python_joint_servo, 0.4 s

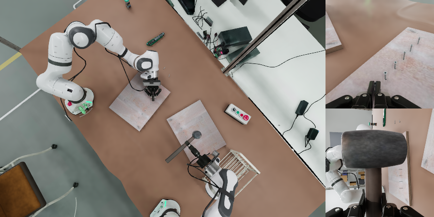R joints -35 -1 46 -147 89 107 -56, 385 -199 252, -6 96 -26, 4 -26 -97, 27. L joints 29 57 -52 -117 -12 131 125, 404 184 36, -52 -66 -54, -77 63 -3, 6. Camera 325 -31 1357, 7 9 -99, 78 -62 0
right.servo_j([-0.608, -0.015, 0.808, -2.568, 1.551, 1.870, -0.985])
right.gripper.move(0.027)
left.servo_j([0.510, 0.990, -0.915, -2.043, -0.216, 2.278, 2.180])
left.gripper.move(0.006)

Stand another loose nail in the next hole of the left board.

right.gripper.move(0.000)
left.servo_j([0.513, 0.982, -0.922, -2.045, -0.220, 2.274, 2.175])
left.gripper.move(0.021)
